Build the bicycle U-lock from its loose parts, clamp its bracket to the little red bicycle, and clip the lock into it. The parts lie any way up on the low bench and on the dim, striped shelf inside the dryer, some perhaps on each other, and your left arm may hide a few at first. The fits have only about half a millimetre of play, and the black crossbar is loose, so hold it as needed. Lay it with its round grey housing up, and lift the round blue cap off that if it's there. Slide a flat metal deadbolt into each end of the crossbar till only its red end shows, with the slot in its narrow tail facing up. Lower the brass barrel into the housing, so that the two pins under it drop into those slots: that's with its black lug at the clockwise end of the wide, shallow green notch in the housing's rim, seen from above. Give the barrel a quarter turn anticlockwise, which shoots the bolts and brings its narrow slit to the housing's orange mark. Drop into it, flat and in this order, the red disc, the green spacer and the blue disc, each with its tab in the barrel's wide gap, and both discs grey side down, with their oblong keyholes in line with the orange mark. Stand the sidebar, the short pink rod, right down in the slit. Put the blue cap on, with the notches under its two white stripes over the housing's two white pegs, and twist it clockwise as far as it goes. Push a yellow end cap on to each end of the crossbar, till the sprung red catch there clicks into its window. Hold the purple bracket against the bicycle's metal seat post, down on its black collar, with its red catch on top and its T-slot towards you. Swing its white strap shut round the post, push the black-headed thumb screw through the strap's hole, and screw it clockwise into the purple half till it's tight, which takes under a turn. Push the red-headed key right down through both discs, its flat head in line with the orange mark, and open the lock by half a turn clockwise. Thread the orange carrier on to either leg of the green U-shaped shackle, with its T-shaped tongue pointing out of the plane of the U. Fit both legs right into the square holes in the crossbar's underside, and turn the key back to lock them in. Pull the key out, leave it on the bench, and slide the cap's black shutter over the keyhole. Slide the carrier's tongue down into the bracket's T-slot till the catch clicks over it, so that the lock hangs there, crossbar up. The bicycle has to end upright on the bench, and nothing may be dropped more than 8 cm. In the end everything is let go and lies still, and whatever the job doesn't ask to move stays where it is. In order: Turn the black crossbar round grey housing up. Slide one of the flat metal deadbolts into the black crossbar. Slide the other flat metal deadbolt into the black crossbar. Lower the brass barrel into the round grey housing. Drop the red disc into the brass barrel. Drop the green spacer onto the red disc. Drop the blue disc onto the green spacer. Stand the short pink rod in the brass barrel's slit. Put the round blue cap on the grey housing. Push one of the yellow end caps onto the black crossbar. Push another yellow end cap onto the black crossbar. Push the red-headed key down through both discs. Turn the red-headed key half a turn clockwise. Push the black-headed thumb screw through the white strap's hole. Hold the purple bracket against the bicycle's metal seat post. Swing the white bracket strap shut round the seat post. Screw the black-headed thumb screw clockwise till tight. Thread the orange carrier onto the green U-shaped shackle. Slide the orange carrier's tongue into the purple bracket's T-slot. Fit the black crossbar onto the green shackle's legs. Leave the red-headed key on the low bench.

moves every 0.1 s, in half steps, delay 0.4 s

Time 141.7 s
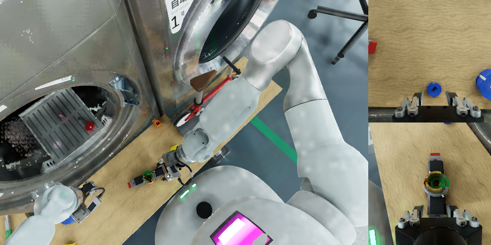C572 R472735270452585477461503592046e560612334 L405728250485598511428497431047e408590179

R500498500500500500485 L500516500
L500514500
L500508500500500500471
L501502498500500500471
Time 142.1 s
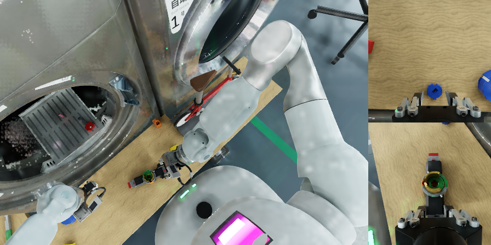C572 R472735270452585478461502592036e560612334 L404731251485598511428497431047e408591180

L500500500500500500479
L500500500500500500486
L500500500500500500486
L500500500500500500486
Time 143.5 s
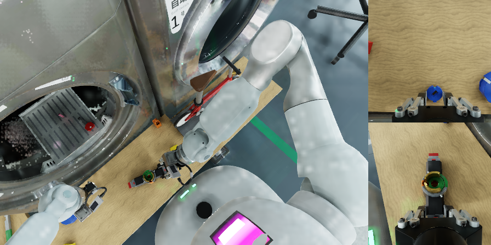C572 R472735270452585478461502592036e560612334 L405731251486598510428497431032e408591181

L568484514500492500490
L571486517500494500490e500502524
L570490514498494499490
L573492511498492499490
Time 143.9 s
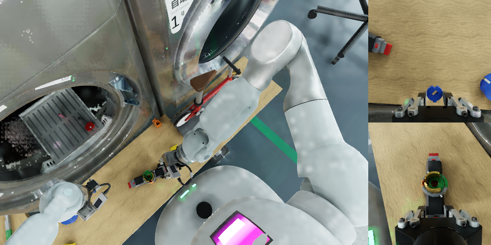C572 R472735270452585478461502592036e560612334 L410723252485598510431497428032e409587179

L571492510498492499490
L573492511498494499490
L570492511498494499490
L570492511498494499490
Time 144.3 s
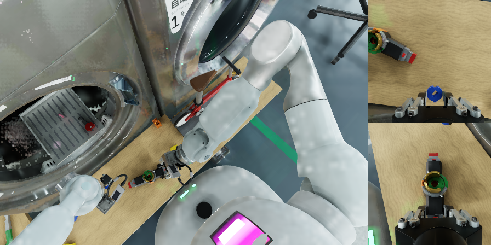C572 R472735270452585478461502592036e560612334 L424719256483598509438497422032e409587184

L570492511500494500490
L573492511500494500490
L574492509497494500490
L571492510497494500490e509518550
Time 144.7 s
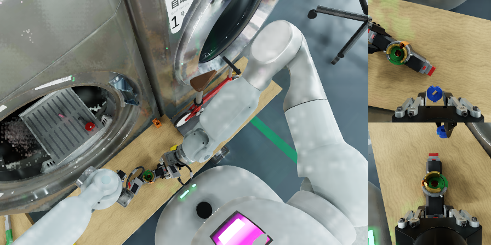C572 R472735270452585478461502592036e560612334 L438717259483598508444497417032e410587192

L546498506e505516528
L543502500497498497490
L540498503498494499490
L542496507
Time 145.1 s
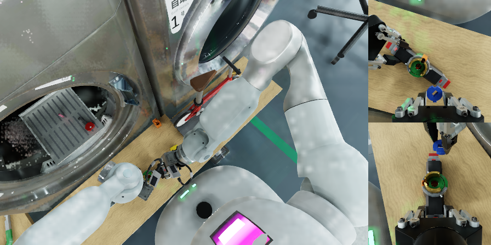C572 R472735270452585478461502592036e560612334 L451714262482598507450497414032e412588201

L530500500498500499490
L518510497
L510518498
L508518499500498500490
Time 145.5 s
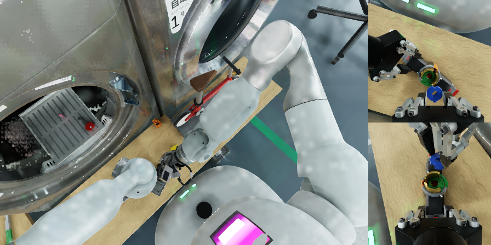C572 R472735270452585478461502592036e560612334 L459713264482598506453497412032e413590207

L507518498
L507518498
L504518498
L504516498
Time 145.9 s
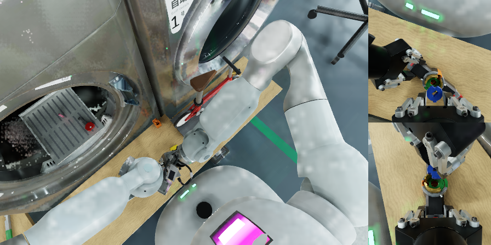C572 R472735270452585478461502592036e560612334 L462715264483598506453497412032e414592211

L503512497
L500506497
hold
hold
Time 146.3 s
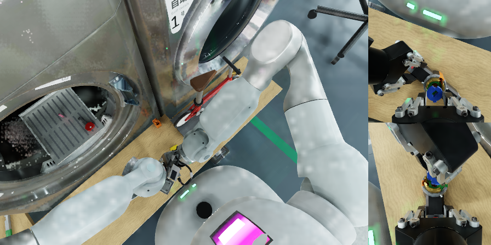C572 R472735270452585478461502592036e560612334 L463718264483598506454497411032e414594213

hold
L498506499498496499490
L498508499497494497490
L498510499
L500508500
L501506498
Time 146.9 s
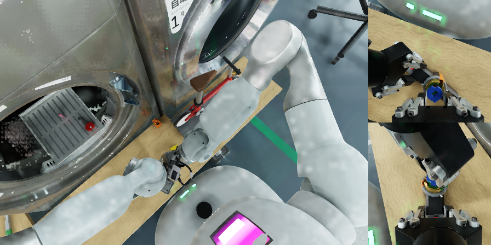C572 R472735270452585478461502592036e560612334 L464719264483598506454497411032e415595213

hold
hold
hold
hold
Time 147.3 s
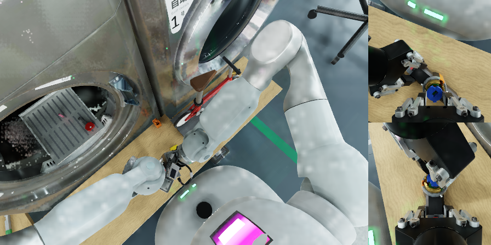C572 R472735270452585478461502592036e560612334 L463720264484599504456497410032e414596213

L500500500500498500514
L500500500500498500508
L500500500500498500505
hold
hold
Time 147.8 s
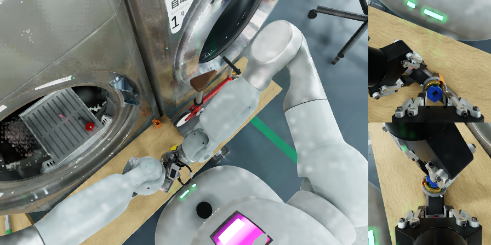C572 R472735270452585478461502592036e560612334 L463721264484599504456497410033e414596214

hold
L504470501
L506442500
L481438515506506505485
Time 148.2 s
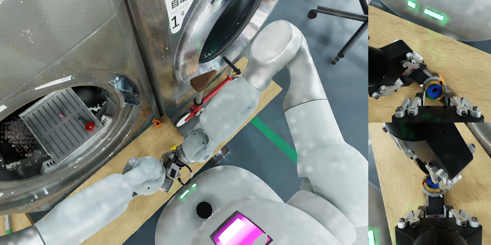C572 R472735270452585478461502592036e560612334 L463721264484599504457496410040e414596214

L456450528509510508485
L443462532511512509489
L435468531511512512500
L435472531509510511500
L436472534509510511500
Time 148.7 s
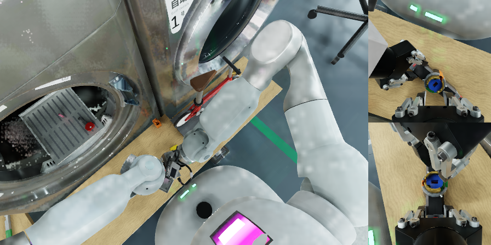C572 R472735270452585478461502592036e560612334 L463713264483598505455497411036e414592211

L434472535511510512500
L436472534511510509500e493490465
L437472532511510509500e492492464
L435472531511508509500
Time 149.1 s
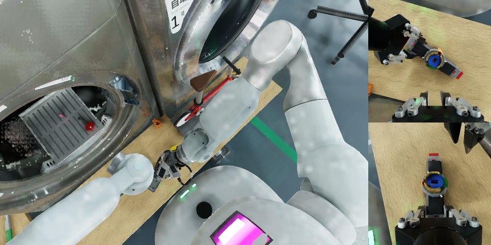C572 R472735270452585478461502592036e560612334 L451707271476596514446499416025e414585205

L437472530509510511500
L434472533509510511500
L435472531509510511500
L435472531509510511500
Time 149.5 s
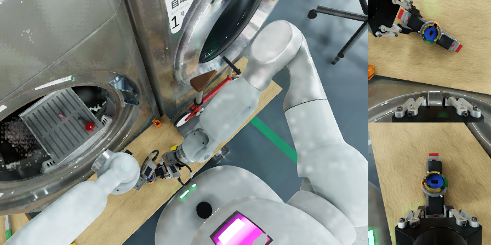C572 R472735270452585478461502592036e560612334 L439702278471593523439501421025e413583199

L435472531511510509500
L435472531511510509500e492504466
L435474528509508511500e492508469
L438476528511508509500
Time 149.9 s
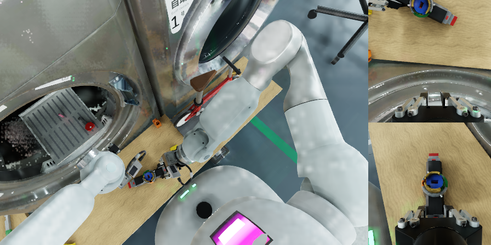C572 R472735270452585478461502592036e560612334 L427697285467589532432501427025e412581194

L440478529509510508500
L435478525508510509500
L432474528509510511500
L437474527509510511500
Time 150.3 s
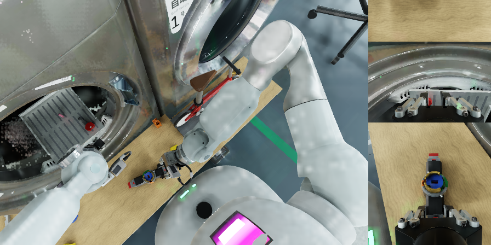C572 R472735270452585478461502592036e560612334 L415692292464583541426501433025e412581189

L435474528509510511500
L437476527508510509500
L457486513505504504500
L463492512505502504500e495512493
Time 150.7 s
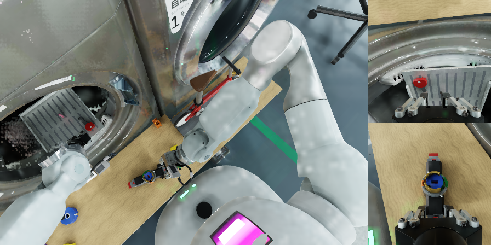C572 R472735270452585478461502592036e560612334 L404687299462578550420500440025e411581186

L463496521505506507500
L463500518505504504500
L479504508
L486512507
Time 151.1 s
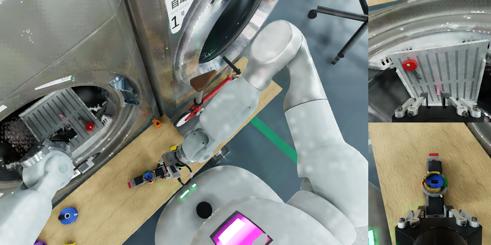C572 R472735270452585478461502592036e560612334 L394683304462573557416498445025e411581184

L491518511
L492518512
L495514512499502502500
L495512512
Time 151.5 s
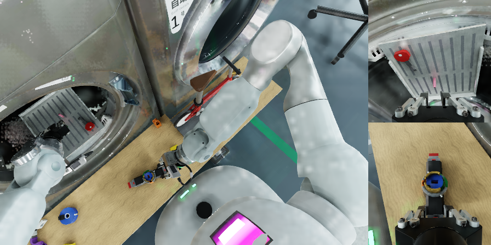C572 R472735270452585478461502592036e560612334 L388683307461570560415498447025e410583185

L496512510
L496512510
L496510510
L499506507
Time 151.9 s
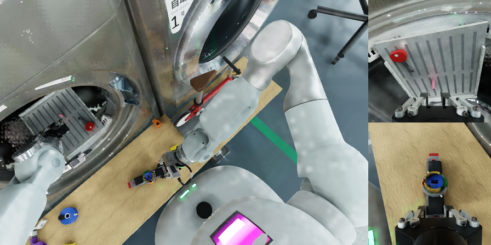C572 R472735270452585478461502592036e560612334 L386685309461571559415497448025e410585187

L502502504
hold
hold
hold
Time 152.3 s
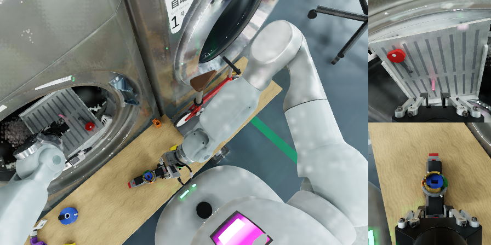C572 R472735270452585478461502592036e560612334 L385687311461571559415497448025e410586189

hold
L492512515500502500493
L486520525500502500493
L487522518500500500495
L492522515
L492520515
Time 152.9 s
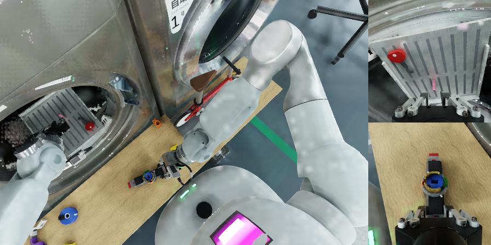C572 R472735270452585478461502592036e560612334 L385688311461571559415497448025e410586190

L492518515
L495514512
L496512510
L498512509
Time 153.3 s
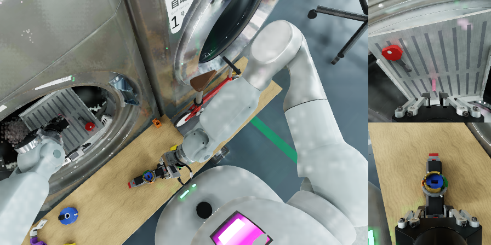C572 R472735270452585478461502592036e560612334 L383691315462570560414497448019e410588194

L498512509
L495514509
L498510506
L499506502500500500482
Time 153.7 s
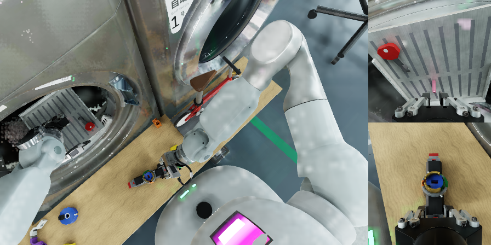C572 R472735270452585478461502592036e560612334 L381693318461570560414497448019e410590197

L500502500500500500482
L500500500500500500490
L500500500500500500494
L500500500500500500494
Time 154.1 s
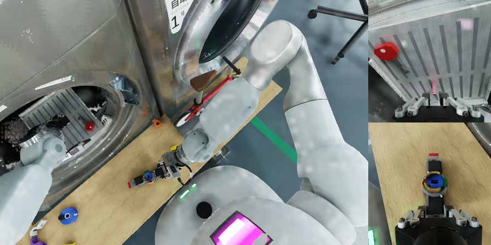C572 R472735270452585478461502592036e560612334 L380695319462570560414497448015e410591199

L500500500500500500494
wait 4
L511484488
L522470474
L534470461500502500494
L542478452500506500494
L549488450500512500494
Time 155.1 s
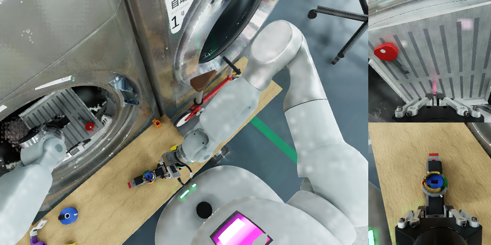C572 R472735270452585478461502592036e560612334 L381695319462570560414497449007e410591198

L551490451500518500494
L552492453501520498494
L551492451501522498494
L552494453500522500494
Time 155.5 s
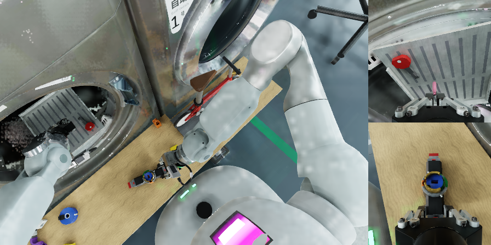C572 R472735270452585478461502592036e560612334 L389691312464570561412497452007e410587191

L551494454500522500494e499506435
L555494455501522498494e499510435
L552496453500520497494
L552500453500522497494
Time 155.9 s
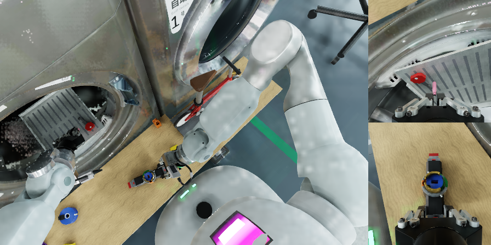C572 R472735270452585478461502592036e560612334 L401691304475570567405496468007e409585180

L551496457501522498494
L552502456500522500494
L554504457500524500494
L554508457501522498494e505518451
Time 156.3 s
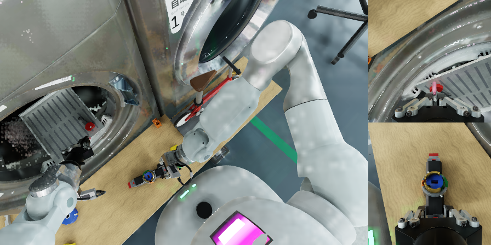C572 R472735270452585478461502592036e560612334 L413691295487570570401497485007e410586170

L551510457501522498494e505520451
L555516455500522497494
L552520456498522499494
L554520460498522499494
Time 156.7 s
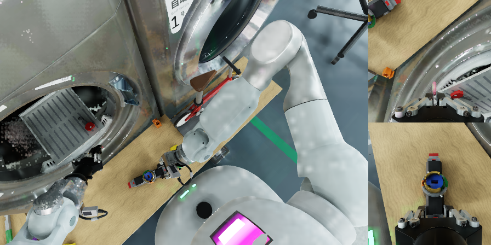C572 R472735270452585478461502592036e560612334 L425691287500570571400496504007e411587161

L553522461500522497494
L553524461501522498494
L551528460500522500494
L557528459498524499494
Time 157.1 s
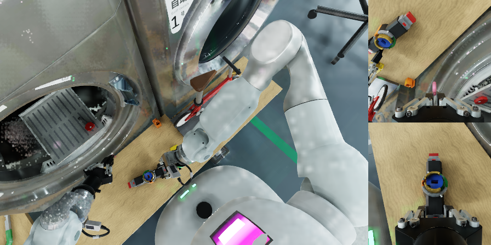C572 R472735270452585478461502592036e560612334 L436695279513571570402496522007e411589155

L557528459498524499494e499518492
L557530459498522499494e498520493
L557530459498522496494
L535520472498512496494
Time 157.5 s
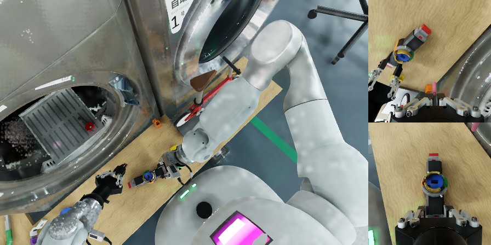C572 R472735270452585478461502592036e560612334 L446700271525570567408496539007e412591153

L528520477498510499494
L532520475500514500494
L538522472498514499494
L524514481498508499494
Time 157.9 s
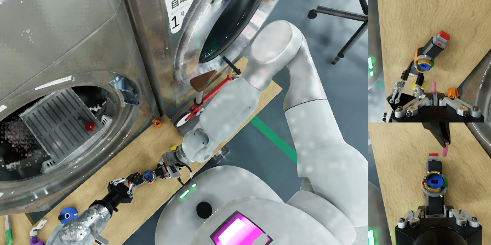C572 R472735270452585478461502592036e560612334 L457705264536570562415497553007e411593153

L516518488497506497494
L509522492
L505524494
L505520494
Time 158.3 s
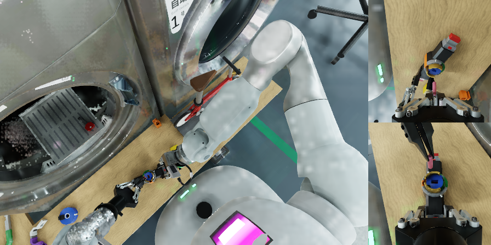C572 R472735270452585478461502592036e560612334 L461708261540570559420496559007e411594154

L504518495500502500494
L504516495
L503516497
L504514498
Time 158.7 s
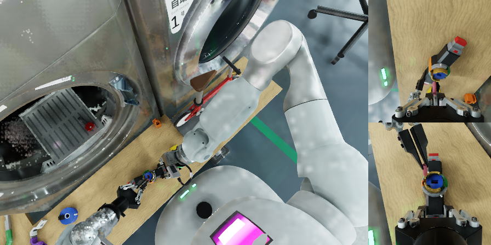C572 R472735270452585478461502592036e560612334 L463712259542570557421498562007e410595157

L503510497
L501504498
hold
hold
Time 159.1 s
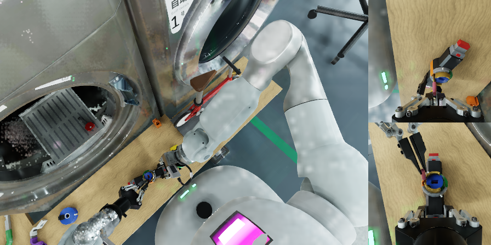C572 R472735270452585478461502592036e560612334 L464714259543570557422497562007e409596159

hold
L499502502
L497504503
L499506502
L500508500
L500510500
L500512500
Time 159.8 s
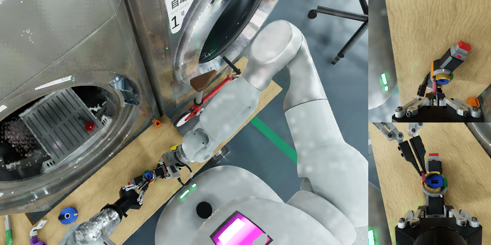C572 R472735270452585478461502592036e560612334 L464715259543570557422497562007e409596160

L500512500
L500510500
L500510500
L498512499
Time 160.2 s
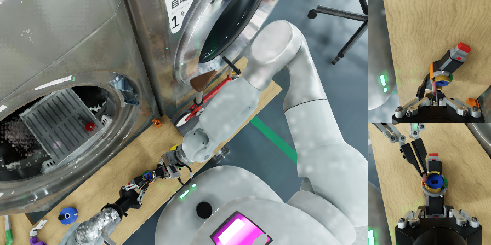C572 R472735270452585478461502592036e560612334 L464717259543570557422497562007e408597161

L498514499
L498518496
L495522493
L495524490
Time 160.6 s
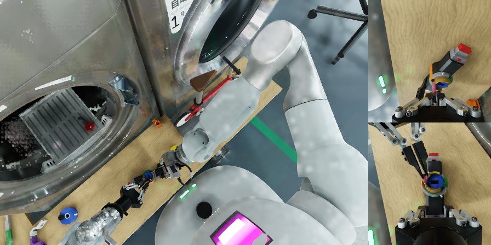C572 R472735270452585478461502592036e560612334 L464718259543570557422497562007e408597162

L492522488495498503494
L492522488495498503494
L491520486495498503494
L491520486495498503494
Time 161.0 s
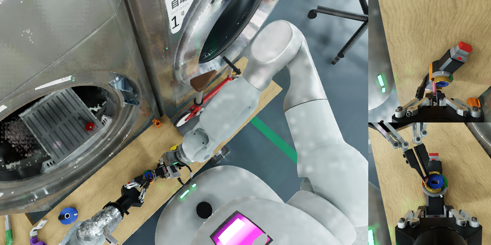C572 R472735270452585478461502592036e560612334 L465718261544568558422497562007e408598163

L491520486495498503494
L491520486495498503494
L491520486495498503494
L491520486495498503494
L491520486495498503494
L491520486495498503494
L491520486495498503494
L491520486495498503494
L491520486495498503494
L492516485495498503494
L490514484493498502494
L490510484
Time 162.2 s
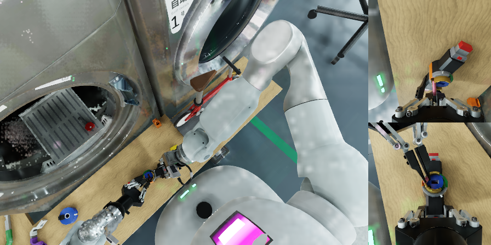C572 R472735270452585478461502592036e560612334 L465719261544568559422497562007e408598164

L491506486496500502494
L489504488
R500502506 L491502489
R500504506 L492504491
R502504507 L494506492
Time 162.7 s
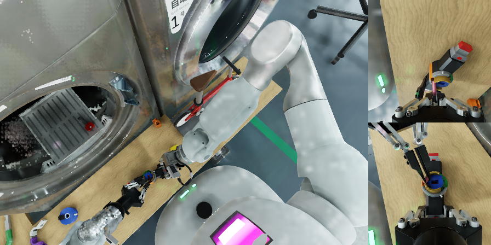C572 R472735269452585477461503592036e560612334 L465718260544569558422497562007e408598163

R503506505 L494506492
R503504505 L494506492
R503504505 L497506495
R502504504 L498504496
